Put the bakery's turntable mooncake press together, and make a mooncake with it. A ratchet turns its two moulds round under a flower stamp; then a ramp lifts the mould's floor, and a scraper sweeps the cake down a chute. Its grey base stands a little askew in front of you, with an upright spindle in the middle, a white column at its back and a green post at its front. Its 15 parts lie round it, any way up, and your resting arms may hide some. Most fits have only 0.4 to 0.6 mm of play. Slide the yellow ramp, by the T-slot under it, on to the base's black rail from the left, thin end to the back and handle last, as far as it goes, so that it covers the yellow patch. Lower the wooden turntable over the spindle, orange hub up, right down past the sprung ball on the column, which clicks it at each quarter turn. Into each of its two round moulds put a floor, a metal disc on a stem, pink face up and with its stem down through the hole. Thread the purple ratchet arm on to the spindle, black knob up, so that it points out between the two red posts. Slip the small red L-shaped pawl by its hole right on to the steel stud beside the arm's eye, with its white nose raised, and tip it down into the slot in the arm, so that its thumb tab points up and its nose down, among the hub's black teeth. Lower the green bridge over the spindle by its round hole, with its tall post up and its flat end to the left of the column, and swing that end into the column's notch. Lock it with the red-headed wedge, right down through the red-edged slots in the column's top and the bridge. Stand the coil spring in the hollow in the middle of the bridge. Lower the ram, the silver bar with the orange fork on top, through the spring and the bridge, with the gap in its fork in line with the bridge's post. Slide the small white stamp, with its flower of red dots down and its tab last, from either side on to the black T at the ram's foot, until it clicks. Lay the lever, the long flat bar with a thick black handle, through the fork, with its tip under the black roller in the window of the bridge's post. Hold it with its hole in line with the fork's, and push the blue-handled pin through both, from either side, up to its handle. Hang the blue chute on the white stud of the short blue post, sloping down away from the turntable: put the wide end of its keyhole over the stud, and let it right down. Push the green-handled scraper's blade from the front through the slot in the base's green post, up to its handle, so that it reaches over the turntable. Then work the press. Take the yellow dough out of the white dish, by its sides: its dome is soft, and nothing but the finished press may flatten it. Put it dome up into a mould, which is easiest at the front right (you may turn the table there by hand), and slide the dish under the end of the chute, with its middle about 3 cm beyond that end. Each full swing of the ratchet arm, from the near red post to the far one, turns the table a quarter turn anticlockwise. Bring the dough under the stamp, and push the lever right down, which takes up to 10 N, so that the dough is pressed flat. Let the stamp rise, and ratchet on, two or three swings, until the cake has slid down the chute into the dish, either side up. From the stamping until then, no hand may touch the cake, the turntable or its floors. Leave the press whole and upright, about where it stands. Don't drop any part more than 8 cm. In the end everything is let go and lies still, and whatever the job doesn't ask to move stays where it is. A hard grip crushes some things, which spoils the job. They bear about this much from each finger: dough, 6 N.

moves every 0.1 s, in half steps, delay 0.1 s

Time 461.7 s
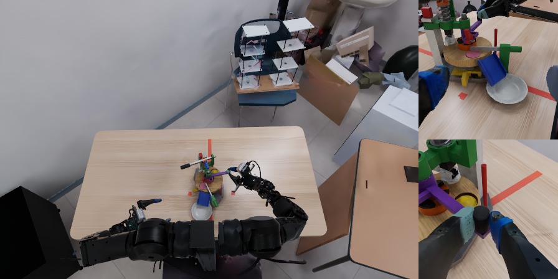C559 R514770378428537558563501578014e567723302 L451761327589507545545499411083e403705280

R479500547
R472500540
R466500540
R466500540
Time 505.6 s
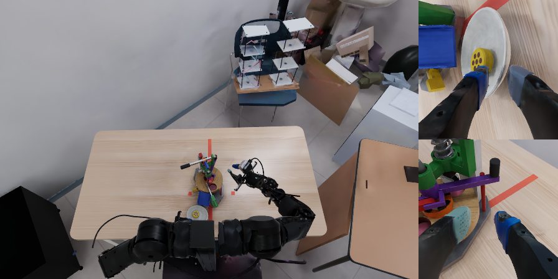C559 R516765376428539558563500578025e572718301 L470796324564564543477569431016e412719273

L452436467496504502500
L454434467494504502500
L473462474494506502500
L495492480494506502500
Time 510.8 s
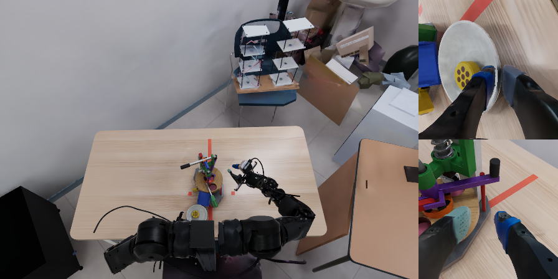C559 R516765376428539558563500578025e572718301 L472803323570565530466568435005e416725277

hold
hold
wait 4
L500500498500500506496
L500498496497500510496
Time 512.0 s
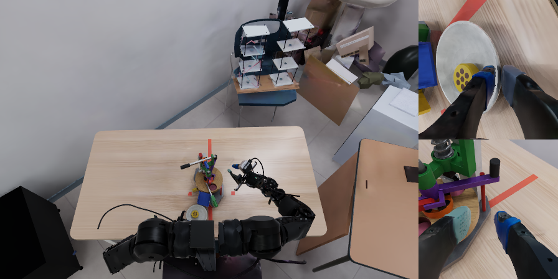C559 R516765376428539558563500578025e572718301 L472803323564571528461562432005e415725277

L506494504492502502496
L509496511
L510496509
L512496507
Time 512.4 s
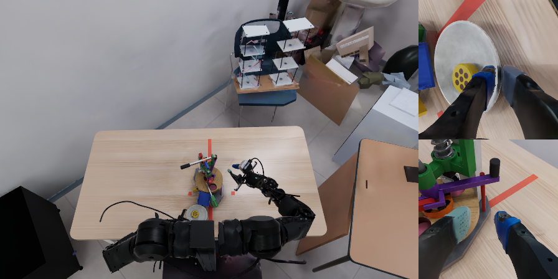C559 R516765376428539558563500578025e572718301 L472802323562574524458558430005e415724278

L514496509
L514496509
L516494509
L515496511
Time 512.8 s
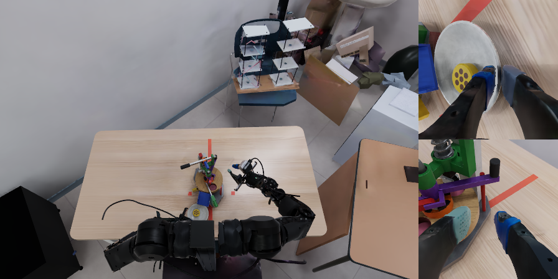C559 R516765376428539558563500578025e572718301 L473802325562575524458557429005e416725278

L514496509
L512498507504500496496
L510500505508500494496
L510500503506500496496
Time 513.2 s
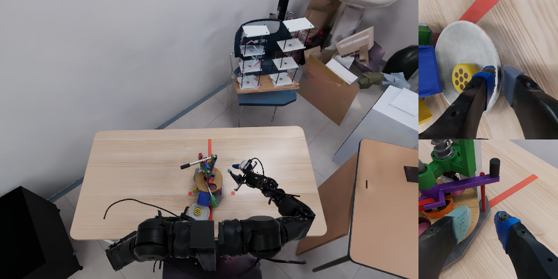C559 R516765376428539558563500578025e572718301 L475803326563574525459559430005e417726279

L508496500
L506496498
L504498498
L504498498
L504498498
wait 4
L502498500500500500514
L500498500500500500513
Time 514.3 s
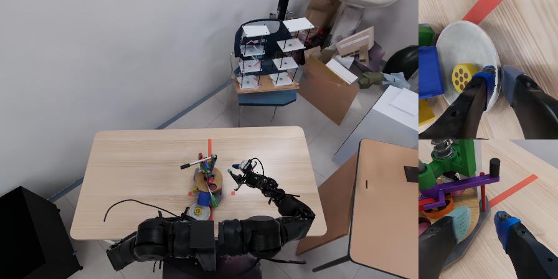C559 R516765376428539558563500578025e572718301 L476803326563573527460560431006e417727279

L500500502500500500509
hold
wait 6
L488486495
L477474491
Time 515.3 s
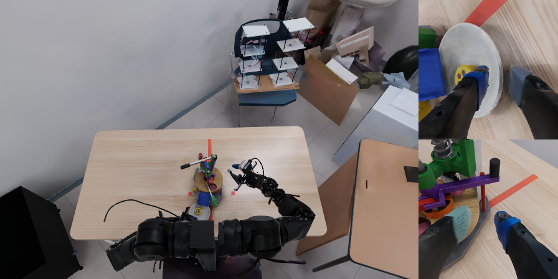C559 R516765376428539558563500578025e572718301 L476802326564572527460561431016e416726279

L459460488498498498500
L451450489496496494500
L458452498491492483509
L472456504486486473509
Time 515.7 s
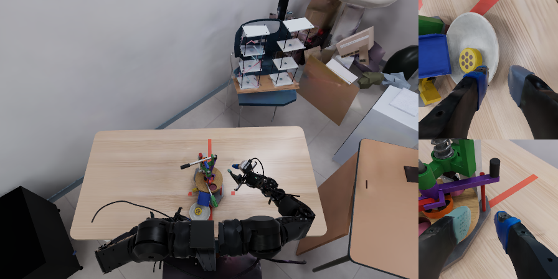C559 R516765376428539558563500578025e572718301 L468795323566571525464559428018e410719277

L473462510484484471512
L467468508483484475509
L469468510483484475512
L471466508482484473508
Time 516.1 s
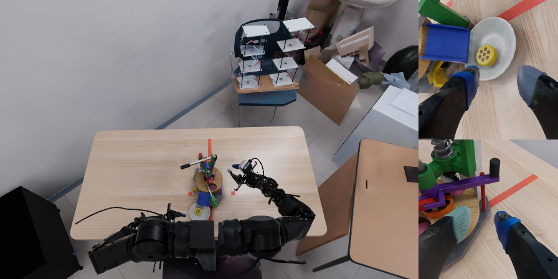C559 R516765376428539558563500578025e572718301 L465786324578557525485556418034e408714276

L469466510482482473511
L467468508481484475508
L469470508482484473511
L471468508482484473508
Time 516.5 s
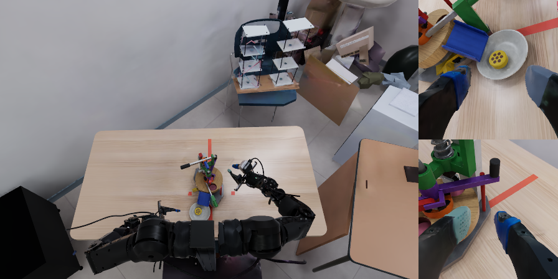C559 R516765376428539558563500578025e572718301 L461779325586543528507545411048e406712276

L471468508482484473512
L469466508482484473508
L469468508482482473511
L471468508482484473508
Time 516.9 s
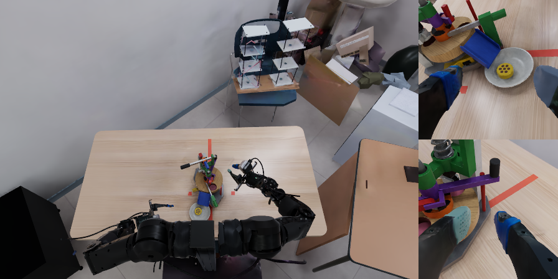C559 R516765376428539558563500578025e572718301 L457772326590527533525529408063e406711276

L473468508482484473512
L471466508482484473508
L472466506482484473511
L473466508482484473508
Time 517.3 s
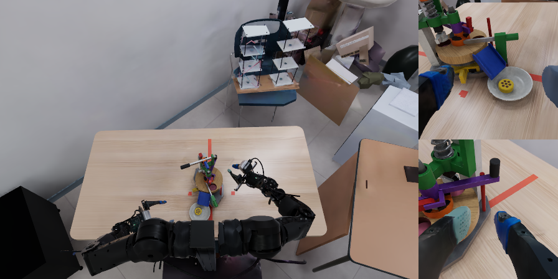C559 R516765376428539558563500578025e572718301 L453765327590513541540509409077e405710275

L484480505489492485500
L492494502
L494498502
L496498502
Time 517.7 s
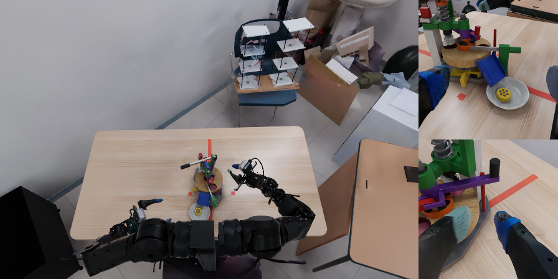C559 R516765376428539558563500578025e572718301 L451762327589507545545499411083e405709275

L496498502
L496498502
hold
hold
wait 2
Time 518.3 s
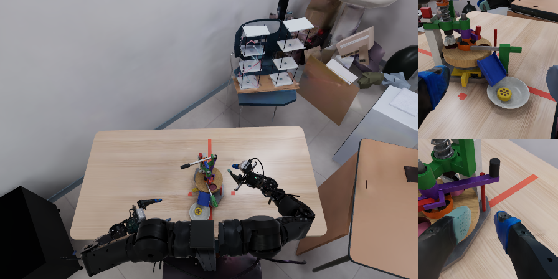C559 R516765376428539558563500578025e572718301 L451761327589508545545499411083e405708275

hold
hold
hold
hold
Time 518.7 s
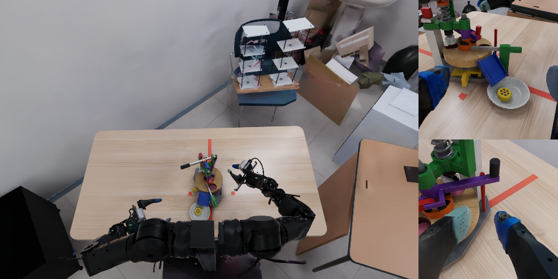C559 R516765376428539558563500578025e572718301 L451761327589507545545499411083e405708275

hold
hold
hold
hold
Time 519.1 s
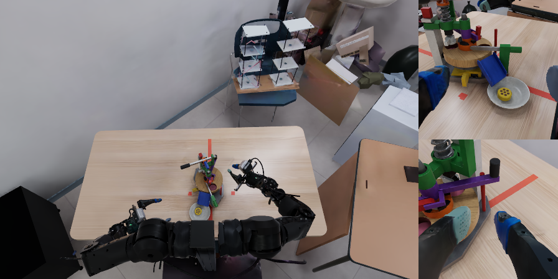C559 R516765376428539558563500578025e572718301 L451761327589508545545499411083e405708275

hold
hold
hold
hold
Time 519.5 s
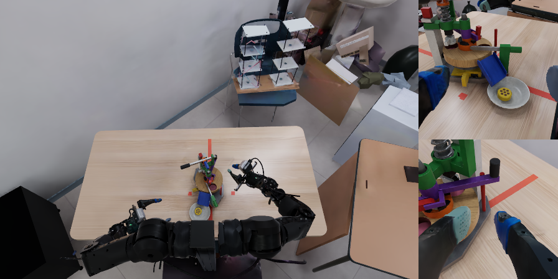C559 R516765376428539558563500578025e572718301 L451761327589508545545499411083e405708275

done
